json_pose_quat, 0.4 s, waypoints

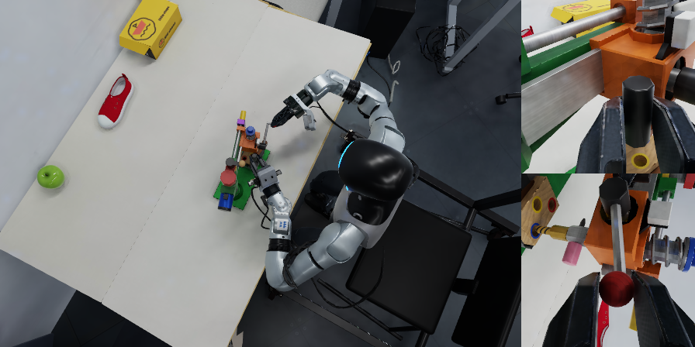R 305 -96 166, 40 86 -33, 15 30 94, 17. L 313 20 146, 82 -57 -7, -58 -82 -3, 15. Camera 156 274 1159, 11 -21 -97, -88 -47 0
{"right": {"position": [0.305, -0.096, 0.166], "rotation": [0.122, 0.179, 0.797, 0.564], "gripper": 0.017}, "left": {"position": [0.313, 0.020, 0.146], "rotation": [0.195, 0.693, -0.232, 0.654], "gripper": 0.015}}

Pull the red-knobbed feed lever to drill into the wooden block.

{"right": {"position": [0.306, -0.099, 0.165], "rotation": [0.125, 0.183, 0.798, 0.560], "gripper": 0.042}, "left": {"position": [0.311, 0.018, 0.143], "rotation": [0.199, 0.697, -0.233, 0.648], "gripper": 0.039}}
